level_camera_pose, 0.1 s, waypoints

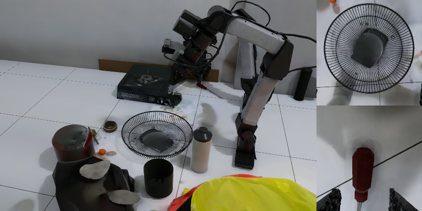R 238 728 1425, 12 99 -2, 72 -7 69, 45. L 64 456 926, -47 87 16, 30 -2 95, 94. Camera 775, 0 53 85, 100 0 0
R560682606512599498572493569045 L516614482453587516530498595094

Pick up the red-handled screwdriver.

R559690607510600499571494570044
